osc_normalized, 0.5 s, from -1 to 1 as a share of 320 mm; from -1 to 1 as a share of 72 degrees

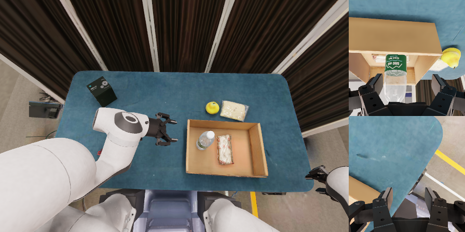R 156 -561 206, 0 0 -100, -83 -55 0, 46. L 350 -7 183, 8 -77 -63, 100 8 2, 70. Camera 162 -10 865, 36 1 -93, 4 -100 1

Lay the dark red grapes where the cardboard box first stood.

[0.000, 0.000, 0.000, 0.000, 0.000, 0.000, -0.08, 0.037, 0.410, -0.107, 0.034, 0.006, 0.025, -0.64]
